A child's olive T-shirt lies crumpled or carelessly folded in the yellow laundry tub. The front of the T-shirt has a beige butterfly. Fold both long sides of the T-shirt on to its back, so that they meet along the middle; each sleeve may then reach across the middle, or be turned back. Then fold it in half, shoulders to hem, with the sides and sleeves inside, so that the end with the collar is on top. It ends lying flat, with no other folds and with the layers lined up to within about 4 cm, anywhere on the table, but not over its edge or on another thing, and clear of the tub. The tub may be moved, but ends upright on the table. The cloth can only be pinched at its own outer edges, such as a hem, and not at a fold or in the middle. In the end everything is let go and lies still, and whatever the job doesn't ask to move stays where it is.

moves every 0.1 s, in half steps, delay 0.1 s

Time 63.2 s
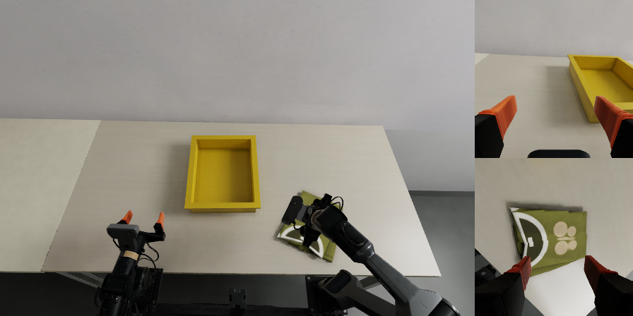C555 R561705327509591540547460579069 L428709334509523597599493492100

R497488499
R497488499
R497488499
R497490499
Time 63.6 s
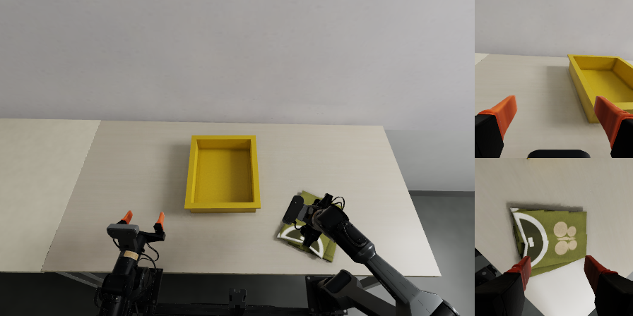C555 R561705327508591541547461579069 L428709334509523597599493492100

R497494499
hold
hold
hold
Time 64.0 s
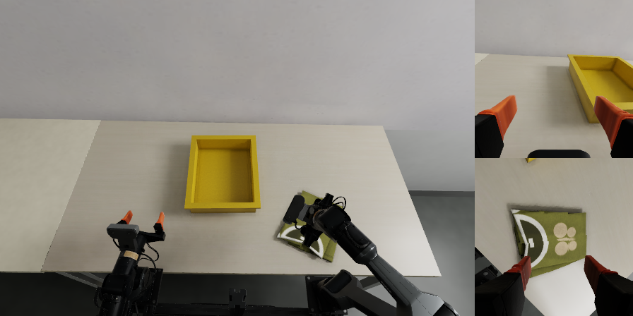C555 R561704327507591541548461579069 L428709334509523597599493492100

R499530496490494501492
R495560493480488503492
R493584492472482504486
R489594493470480504490
R489596493468480505486
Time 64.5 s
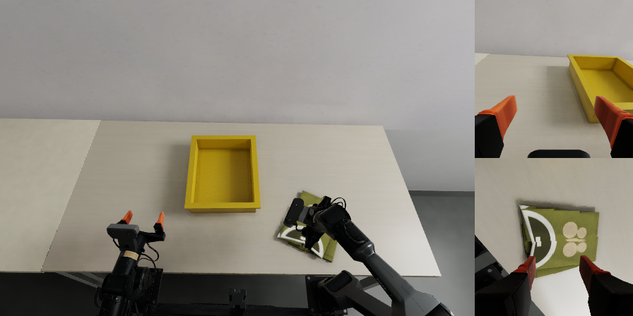C555 R561711325503595532544470585055 L428709334509523597599493492100

R489592493470480506490
R492566496479486505495
R492558496482488504490
R494554496484488503491
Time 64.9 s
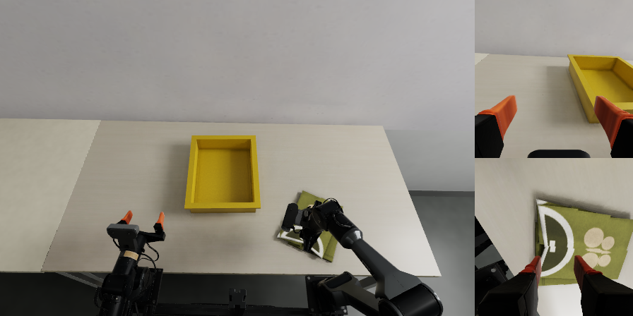C555 R560724324499599515536486592039 L428709334509523597599493492100

R494556496484490503495
R496550495484490503500
R497534497490494501500
R499530496492496501494
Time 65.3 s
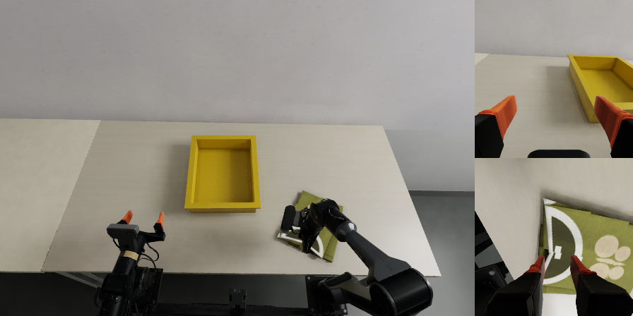C555 R559730324497600508531493595034 L428709334509523597599493492100

R499530496492496501494
R500532494492496501500
R500530494492496501500
R500530494492496501500
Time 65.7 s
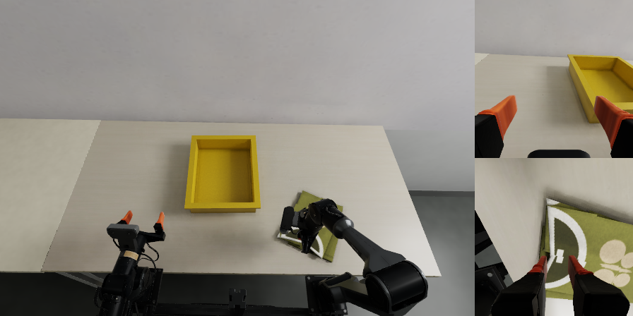C555 R559733324496600505529497596028 L428709334509523597599493492100

R500530494492496501500
R501526496492498501500
R501520496
R501514496
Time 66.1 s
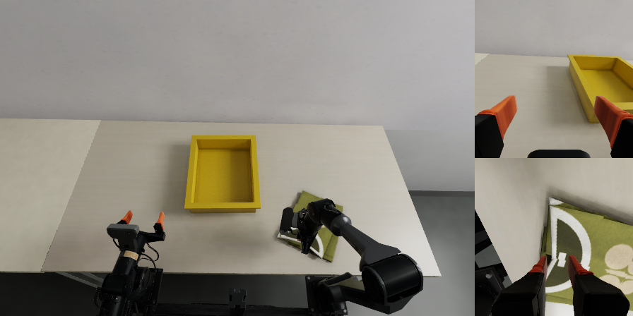C555 R559736323495600501528500596028 L428709334509523597599493492100

R499512496
R501510496
R501510496
R501510496
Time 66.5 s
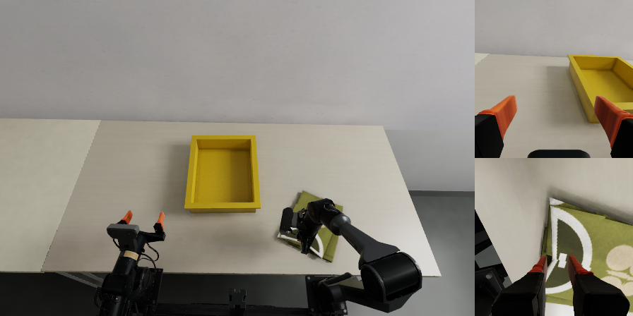C555 R559737323495600500528501596028 L428709334509523597599493492100

R501506497
hold
hold
hold
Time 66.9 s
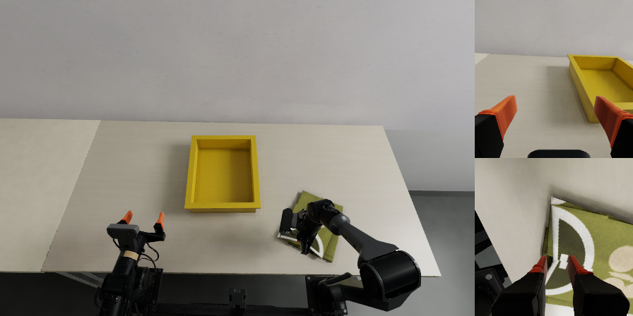C555 R559738323495600500528502596028 L428709334509523597599493492100

R494526500
R487552500
R487544500
R492522501
R494504502
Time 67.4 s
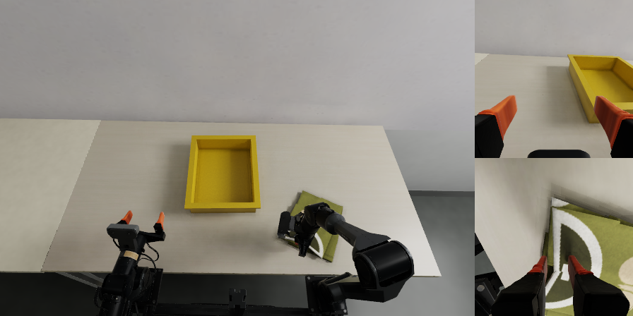C555 R558744323495600499527502596028 L428709334509523597599493492100

R496500501
R496500499502500499471
R496500499500500500471
R497500499500500500486
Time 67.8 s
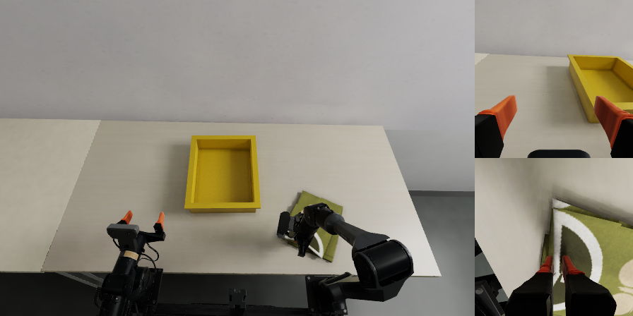C555 R558744323495600500527502596013 L428709334509523597599493492100

R500500500500500500489
R500500500500500500489
R500500500500500500489
R516488492500492500490
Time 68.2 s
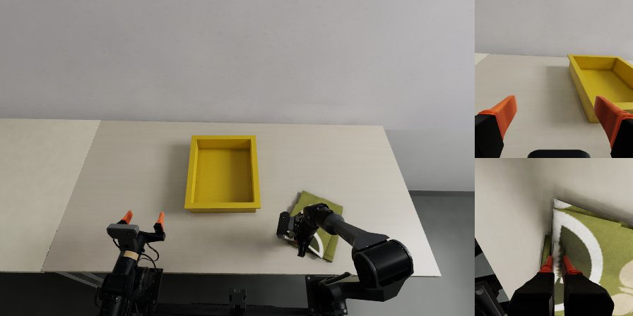C555 R557744323495600500528502596011 L428709334509523597599493492100

R535476484500486500490
R548490475500478500490
R555508468499472498490
R540512474497478499490
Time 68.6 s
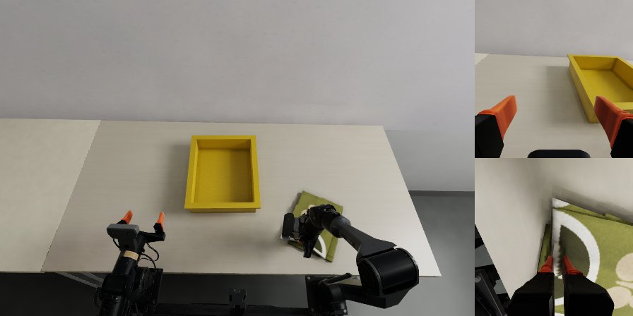C555 R562743321494600500521501598011 L428709334509523597599493492100

R521506488500488500490
R509498501504494499490
R506496504
R505496502504498499515
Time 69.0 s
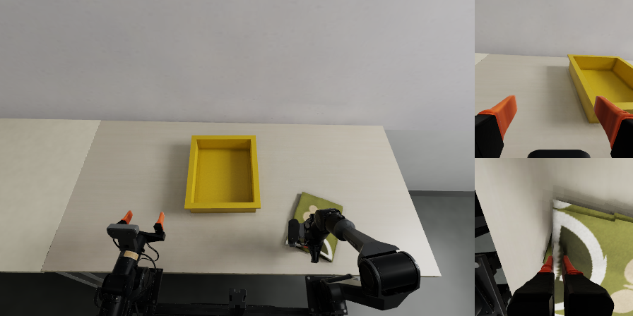C555 R565744318494600498515503599011 L428709334509523597599493492100

R505496502502498499515
R505496502502498499511
R503498501
hold
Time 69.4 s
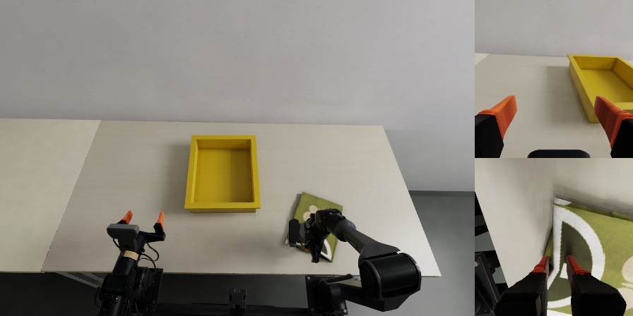C555 R565744318495600499514502599025 L428709334509523597599493492100

hold
R499452503504504499507
R498402507508508497507
R496374512516518497525
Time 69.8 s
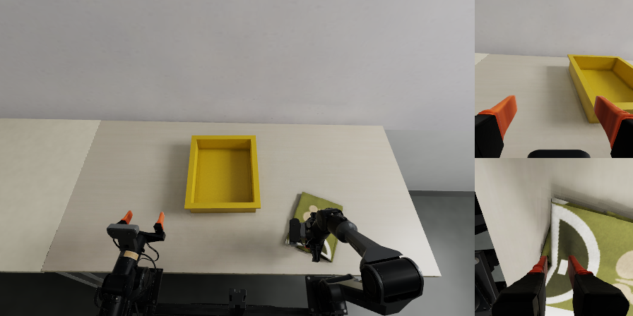C555 R566740319495600502514499599030 L428709334509523597599493492100

R494372515523528494522
R494380515527532493530
R495386517528534490520
R496424512531522498510
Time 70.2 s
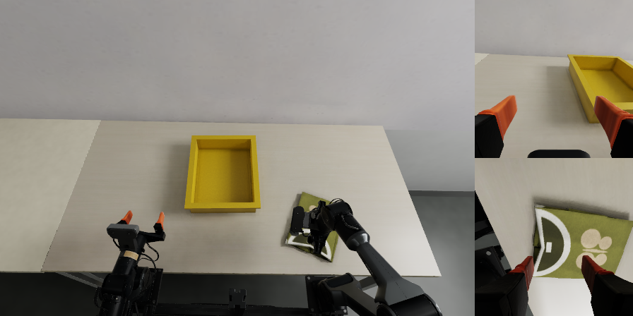C555 R565720323499598518527483595067 L428709334509523597599493492100

R498458505531512504500
R499484503533502510500
R496492506536500511500
R494492508538498512500
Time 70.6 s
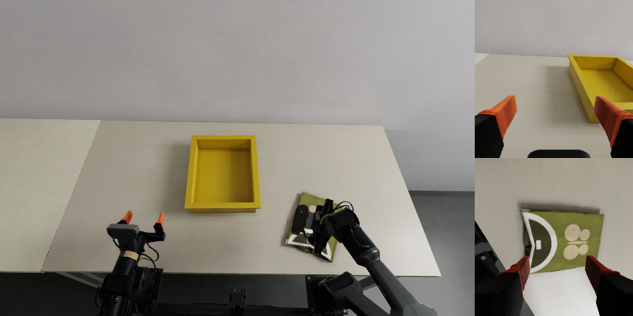C555 R565712323499593537533466588072 L428709334509523597599493492100

R493490509538498512500
R493490509538498512500
R493490509539498514500
R493490511539498514500
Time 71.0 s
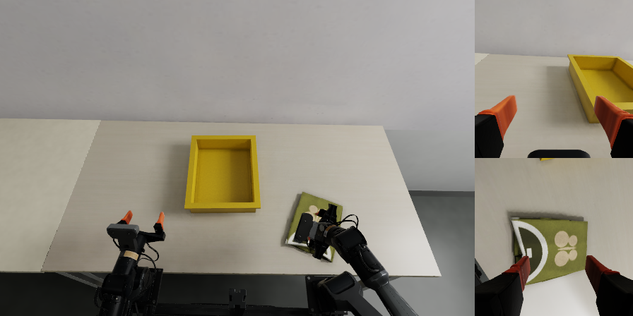C555 R565712324494584553534452581072 L428709334509523597599493492100

R493488511539496514500
R491486510539496514500
R493486509539496514500
R493486509539496514505
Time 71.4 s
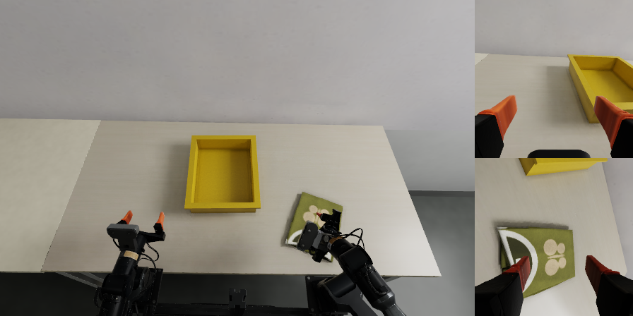C555 R565711324488570570536437569072 L428709334509523597599493492100

R493484509539496514505
R489464512542498517513
R488444515545498520511
R488448513534500518508
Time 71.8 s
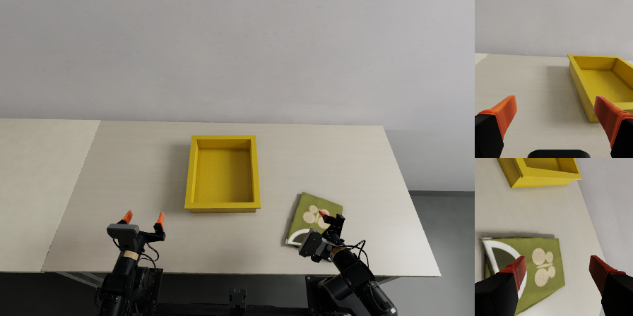C555 R565708326483553583540426555084 L428709334509523597599493492100

R488462508521500512500
R493480505509502507500
R494488502504502505500
R494492502
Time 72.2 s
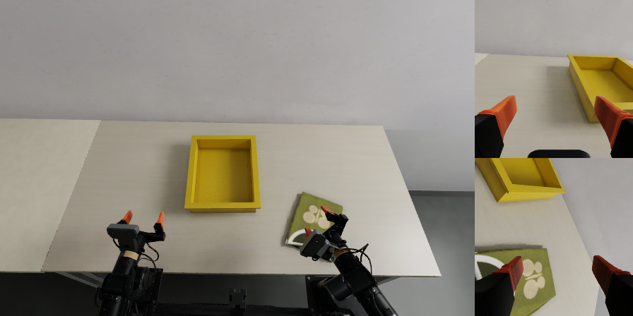C555 R564704327480542588543423547089 L428709334509523597599493492100

R492492501
R492492503
R494492502
R494492502
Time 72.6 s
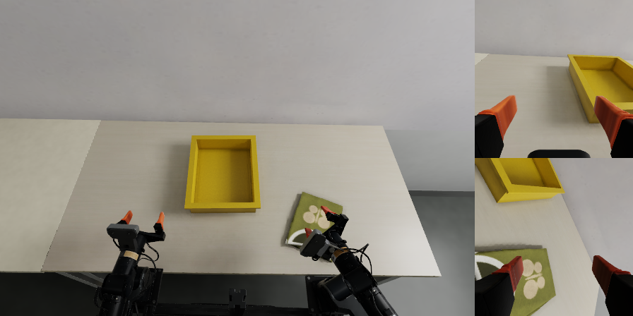C555 R564703327479542589544423546089 L428709334509523597599493492100

R496494499
R496496501
R498496501
R498496501
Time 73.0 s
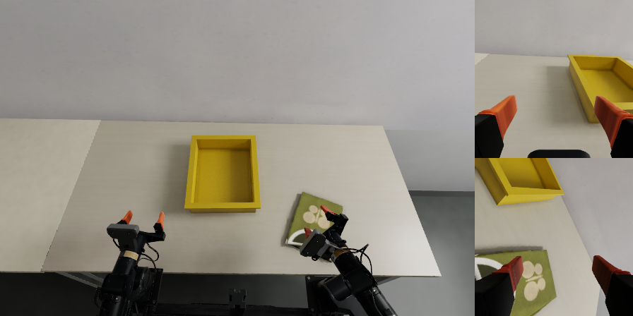C555 R563703327479541589544423546089 L428709334509523597599493492100

hold
hold
hold
hold
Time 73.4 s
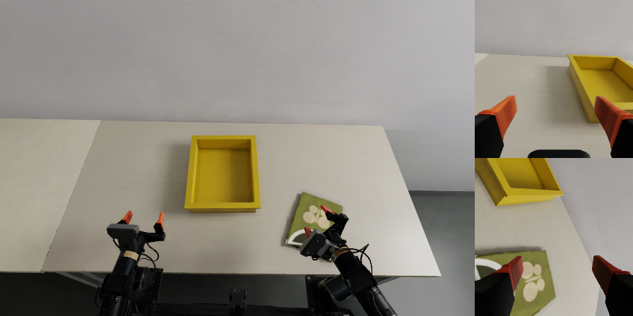C555 R563703327479541589544423546089 L428709334509523597599493492100

hold
hold
hold
hold
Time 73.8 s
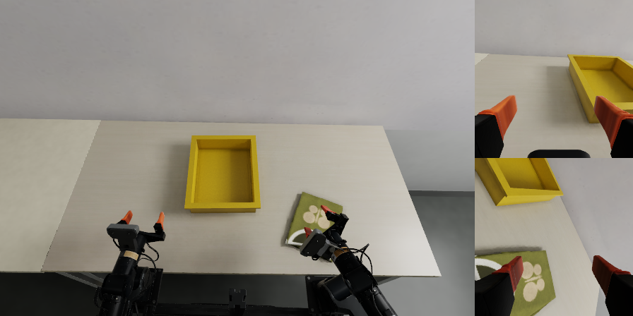C555 R563703327479541589544423546089 L428709334509523597599493492100

hold
hold
hold
hold
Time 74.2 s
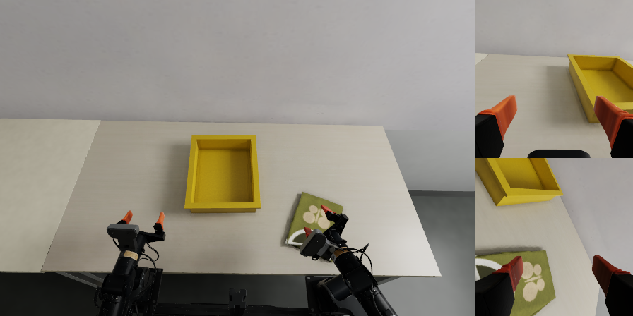C555 R563703327479541589544423546089 L428709334509523597599493492100

hold
hold
hold
hold
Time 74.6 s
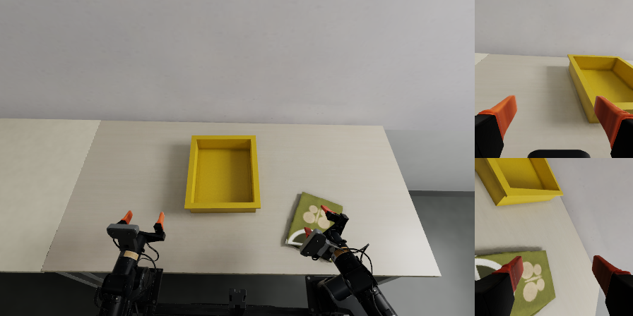C555 R563703327479541589544423546089 L428709334509523597599493492100

done
